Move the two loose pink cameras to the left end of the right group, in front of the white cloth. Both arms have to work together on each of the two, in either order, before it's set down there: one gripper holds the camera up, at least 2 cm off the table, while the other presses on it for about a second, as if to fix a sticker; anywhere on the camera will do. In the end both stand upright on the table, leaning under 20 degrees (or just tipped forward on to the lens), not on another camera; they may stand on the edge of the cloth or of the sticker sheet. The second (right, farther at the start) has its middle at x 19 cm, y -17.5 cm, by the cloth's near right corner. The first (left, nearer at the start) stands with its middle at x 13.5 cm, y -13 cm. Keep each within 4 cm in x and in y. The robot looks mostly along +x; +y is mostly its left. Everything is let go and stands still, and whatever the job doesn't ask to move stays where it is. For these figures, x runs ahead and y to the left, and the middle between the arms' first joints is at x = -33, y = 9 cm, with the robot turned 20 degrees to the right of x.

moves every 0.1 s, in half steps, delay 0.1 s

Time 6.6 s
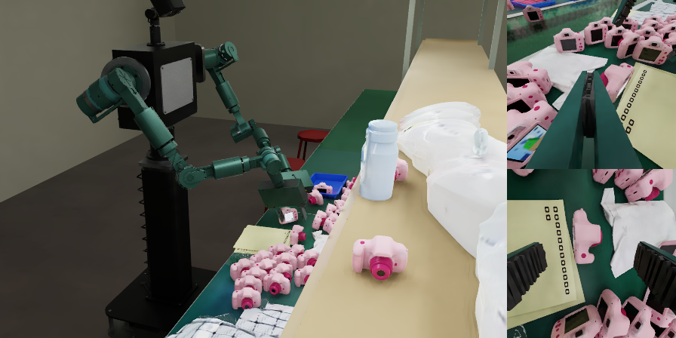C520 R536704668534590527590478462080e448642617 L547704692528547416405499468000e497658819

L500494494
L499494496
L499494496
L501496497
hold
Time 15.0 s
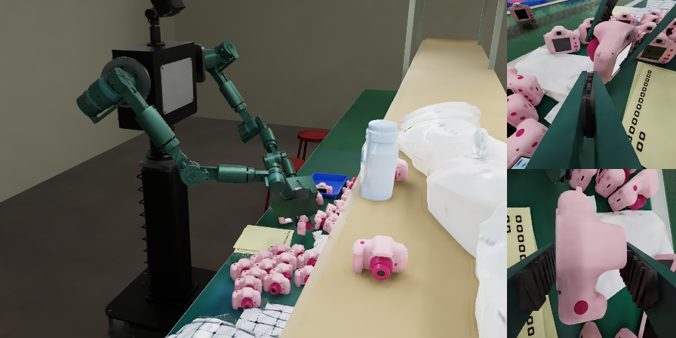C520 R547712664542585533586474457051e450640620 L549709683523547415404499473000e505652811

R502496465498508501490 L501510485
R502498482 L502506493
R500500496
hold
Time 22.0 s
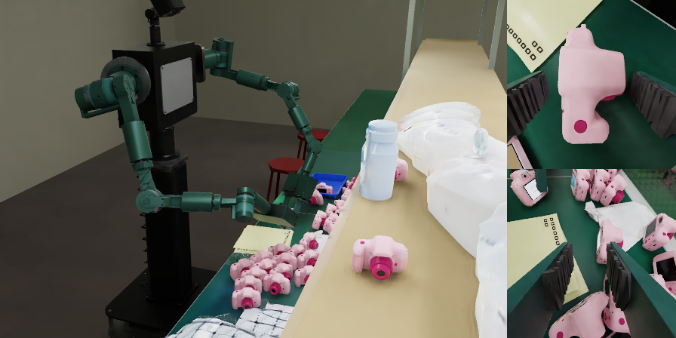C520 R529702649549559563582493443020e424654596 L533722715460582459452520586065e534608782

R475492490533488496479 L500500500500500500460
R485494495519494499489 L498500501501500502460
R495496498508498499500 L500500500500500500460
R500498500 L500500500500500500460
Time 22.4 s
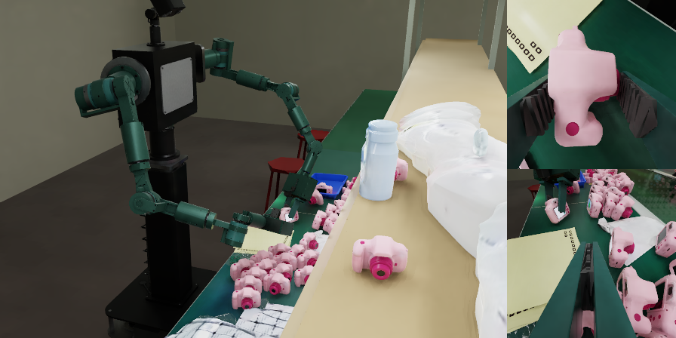C520 R526701647546547575585501447000e422654595 L533722715460582459452520586049e533608782

L500500500500500500460
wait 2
R501502502 L500486500
R501504502 L500472500
R502506506 L502452489500492500490
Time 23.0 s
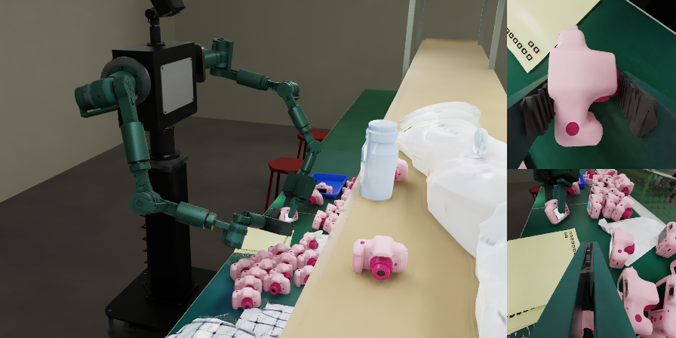C520 R525702648546547575585501447000e423654596 L532720716460582459451518585049e536603783

R505508509 L500436477500484500490
R509512514 L502454448498464501490
R510514515 L502482425498448501490
R511516517 L502494418499444498490
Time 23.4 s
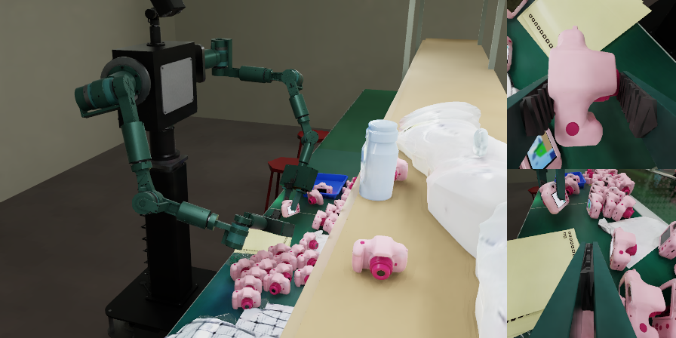C520 R527704650546547575585501447000e424654598 L534712705471582450432519570049e538595783

R512520521 L500496419499444498490
R512518521 L498496420500444500490
R511516517 L501498421500442500490
R509512514 L495498429501448502490
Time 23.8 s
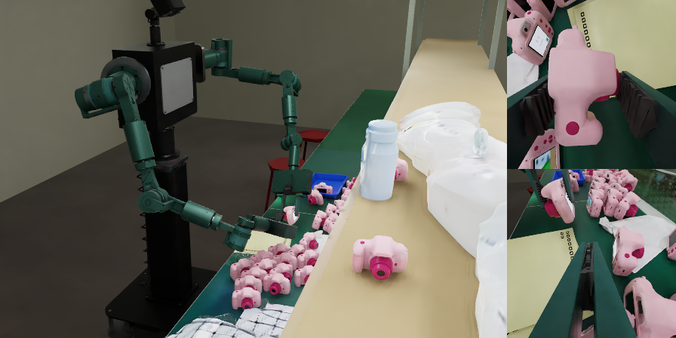C520 R530708654546547575585501447000e427654602 L533711685498581442407520530049e534599779

R506510511 L499500439500454500490
R505506507 L497500456500468500490
R504504505 L493502475501482502490e480506473
L498500488500492500490e489496483
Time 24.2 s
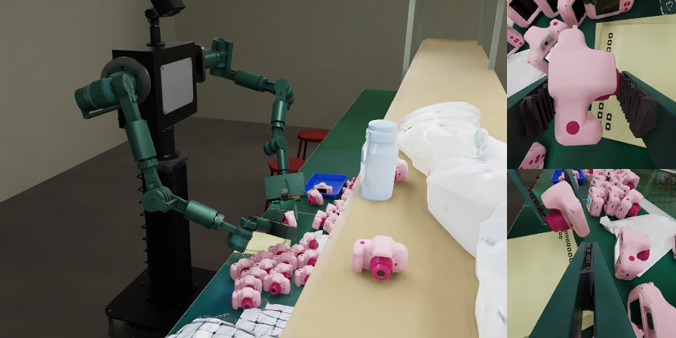C520 R530709656546547575585501447000e429654604 L532711677509581442402517509049e530605776

L499498496
hold
hold
hold
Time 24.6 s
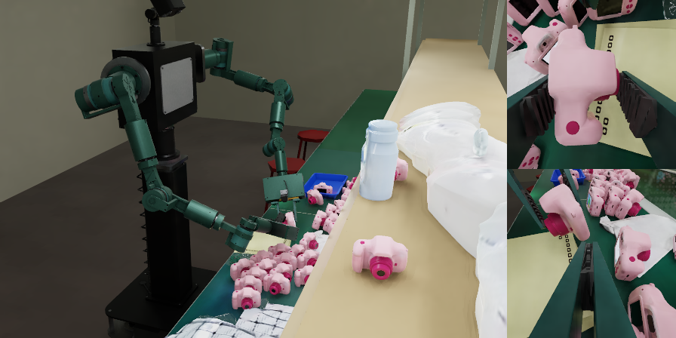C520 R531709656546547575585501447000e430654605 L532711676510581442402518509049e529604774

hold
R503506514
R508512527
R509512537
R509512541
R505508530
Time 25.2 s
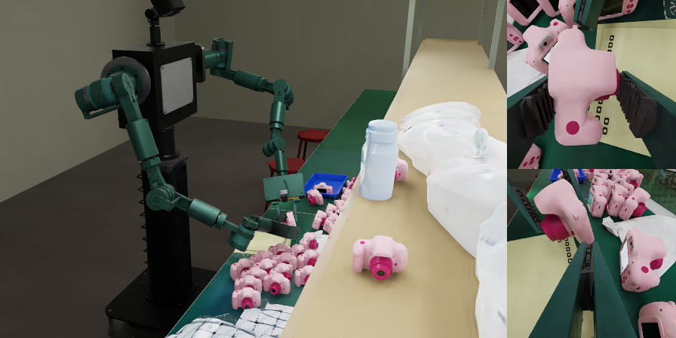C520 R532712663546547575585501447000e431653608 L532710676510581442402518509049e529604774

R503502520
R502500516
R499500515
R499500509
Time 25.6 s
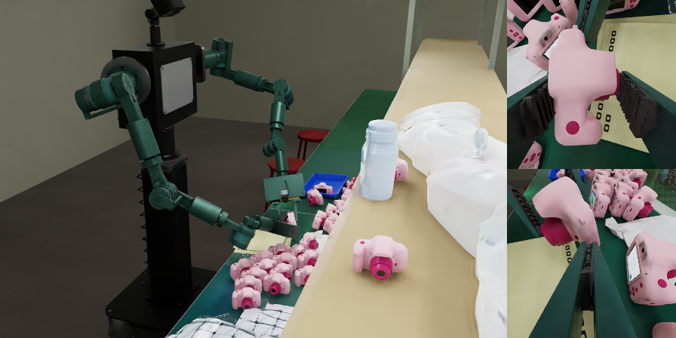C520 R533713665547548574584500446000e432653611 L533711678511582444402519508049e529605774

R498498505
R498498505
R500498504
R500498504
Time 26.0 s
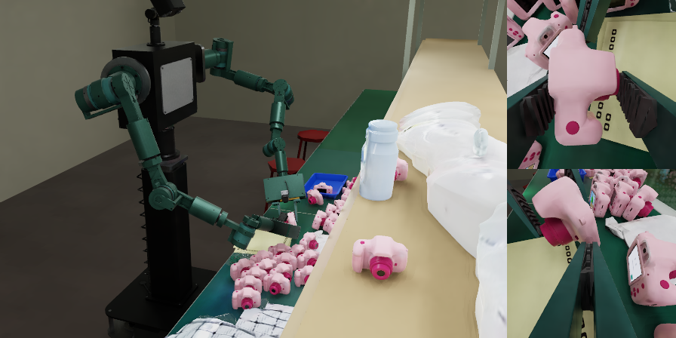C520 R533713665547548574584501446000e432653611 L533712678511582444402519508049e529605774

R497498503
R497498503
R498498505
R500498504
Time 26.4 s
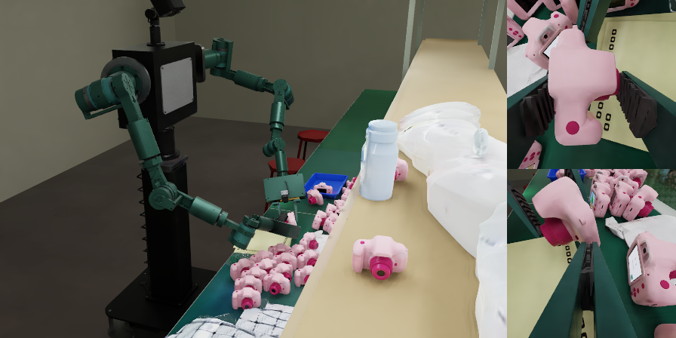C520 R533713665547548574584501446000e432653611 L533712678511582444402519508049e529605774

R500498504
R497498503
R497498503
R498498505
R500498504
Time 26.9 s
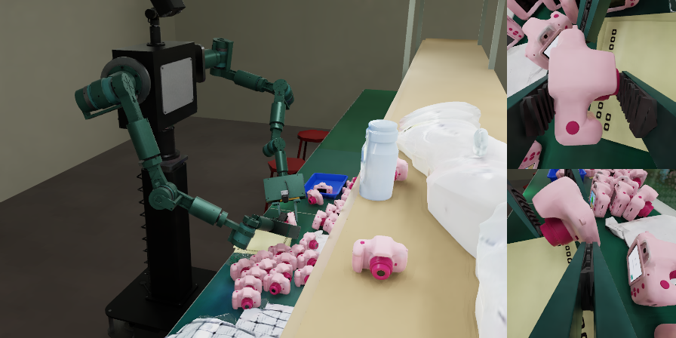C520 R533713665547548574584501446000e431654610 L533712678511582444402518508049e529604774

R494494489
R488490474
R479478450 L501506491500504500490
R474466429 L506516487502508499490
R467454427 L510530475503512501490
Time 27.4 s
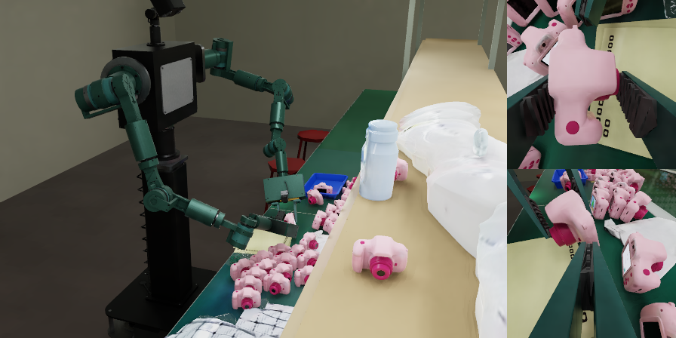C520 R528706655546547575585501447000e426655603 L533714675507582443402518513049e523604767

R463442435 L512544468503516501490
R470458454 L507540478500512500490
R481476471 L497536491
R491488486 L497528499
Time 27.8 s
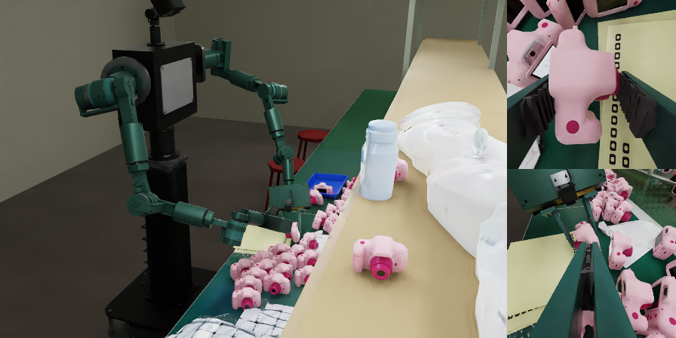C520 R523698646546547575585500447000e420655595 L535721670504582442403518519049e512606757

R497498497 L501514502
L498508501
L500506500
L500504500500500500514
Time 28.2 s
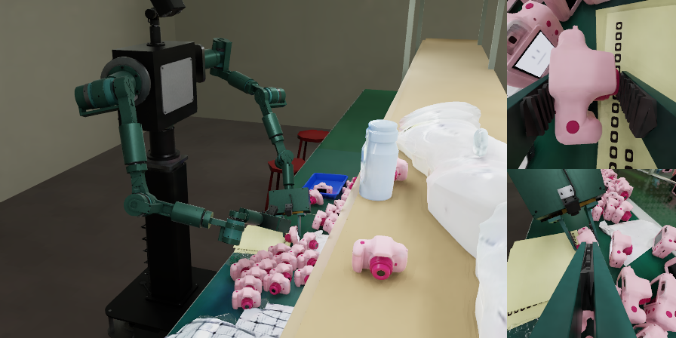C520 R523697646546547575585500447000e419655594 L535722670504582442404518519049e511609757

L501500502
Le508500505
L502500499500498500490
L503500501500498500489
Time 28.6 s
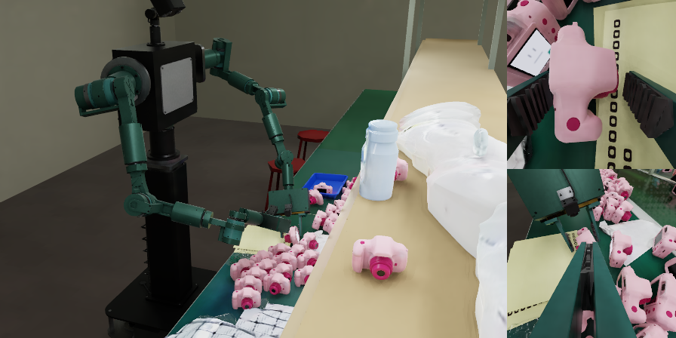C520 R523697646546547575585501447000e419655594 L535722670504582442404518519054e511610758

L500500500500500500495
hold
hold
hold
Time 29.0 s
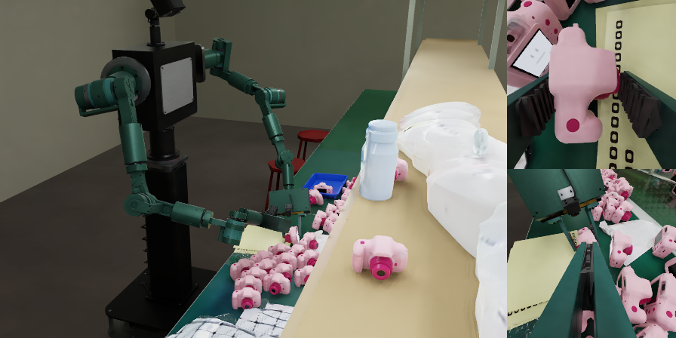C520 R523697646546547575585501447000e419655594 L535722670504582443404518519052e511610758

hold
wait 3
L501500502500500500505
L501500502500500500505
L500498500500500500508
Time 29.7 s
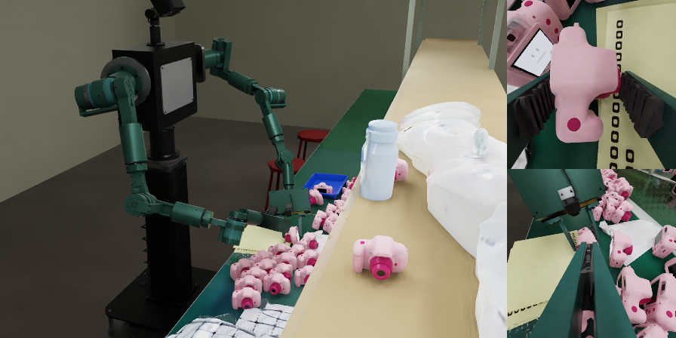C520 R523697646546547575585501447000e419655594 L535722670504582442404518519056e511609758

L499498503500500500506
L499488509
L500480513
L500464523
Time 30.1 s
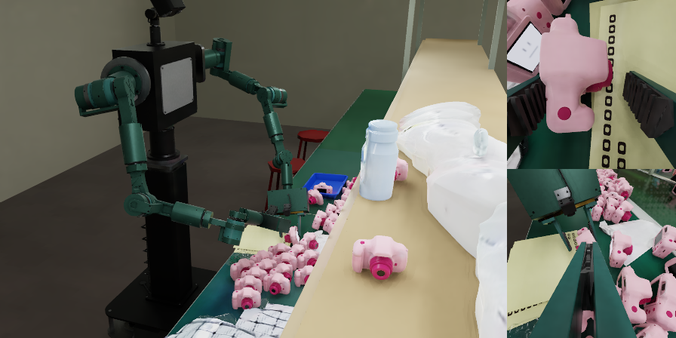C520 R523697646546547575585501447000e419655594 L533722673503582443404518520062e517606762

L498450535
L498442541501500502506
L503436542500498500506
L501454532
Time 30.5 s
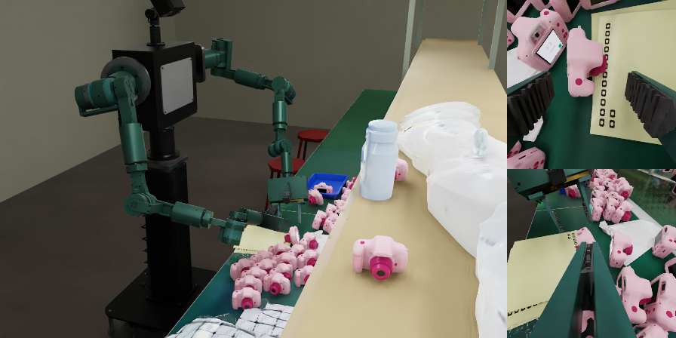C520 R523697646546547575585501447000e419655594 L534710681504582443403518519067e530600773

L498472518e521476522
L500486506e508480504
L500494500
hold
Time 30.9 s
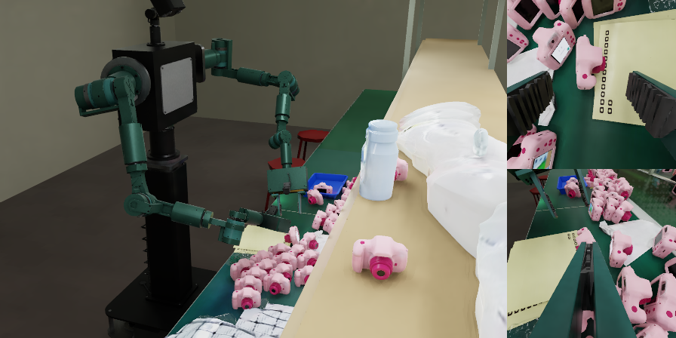C520 R523697646546547575585501447000e419655594 L534705682504582443403518519067e534596778

hold
hold
hold
hold
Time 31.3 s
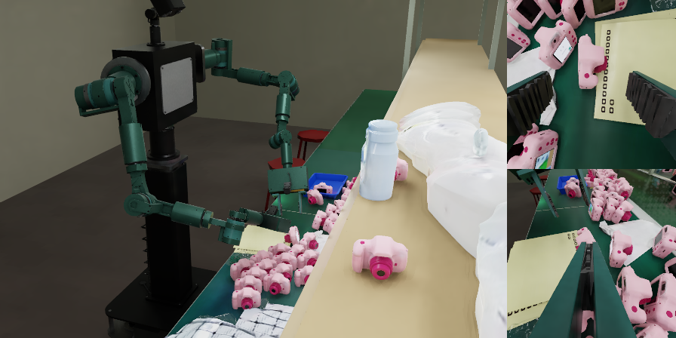C520 R523697646546547575585501447000e419655594 L534705682505582443404519519067e534596778

hold
hold
hold
hold
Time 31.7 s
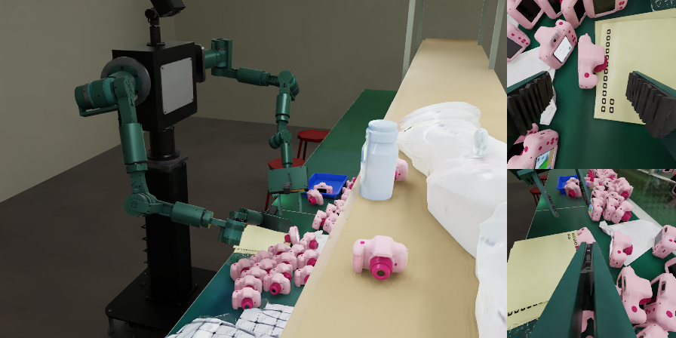C520 R523697646546547575585501447000e419655594 L534705682505582443404519519067e534596778

hold
hold
hold
hold
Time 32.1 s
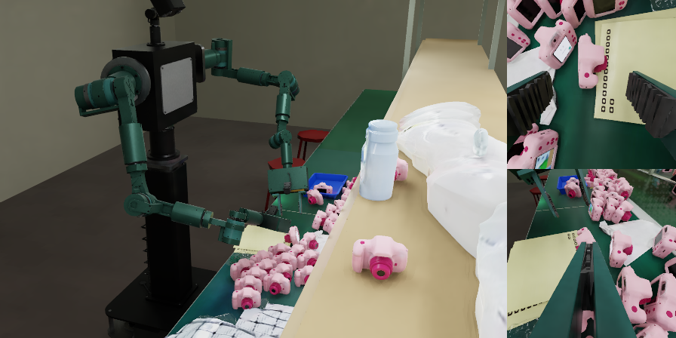C520 R523697646546547575585501447000e419655594 L534705682505582443404519519067e534596778

done
